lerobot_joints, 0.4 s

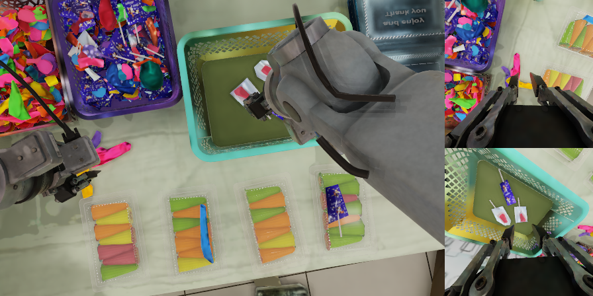R joints 45 79 -117 66 -43 42 -1, 633 -99 107, 18 12 -98, -49 87 2, 40. L joints -49 -63 125 -73 -78 15 40, 569 204 95, 7 -23 -97, -96 -28 0, 24. Camera 506 -12 783, 7 -1 -100, -19 -98 0
{"right_j1.pos": 45.3, "right_j2.pos": 79.4, "right_j3.pos": -117.3, "right_j4.pos": 65.7, "right_j5.pos": -42.9, "right_j6.pos": 41.7, "right_j7.pos": -0.7, "right_grip.pos": 39, "left_j1.pos": -48.9, "left_j2.pos": -62.9, "left_j3.pos": 124.8, "left_j4.pos": -73.5, "left_j5.pos": -78.4, "left_j6.pos": 15.4, "left_j7.pos": 40.1, "left_grip.pos": 24}

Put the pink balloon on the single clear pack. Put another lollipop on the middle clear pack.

{"right_j1.pos": 43.1, "right_j2.pos": 80.9, "right_j3.pos": -117.6, "right_j4.pos": 62.5, "right_j5.pos": -45.5, "right_j6.pos": 40.6, "right_j7.pos": 1.1, "right_grip.pos": 39, "left_j1.pos": -46.9, "left_j2.pos": -63.5, "left_j3.pos": 125.6, "left_j4.pos": -68.6, "left_j5.pos": -75.1, "left_j6.pos": 10.0, "left_j7.pos": 43.7, "left_grip.pos": 23}
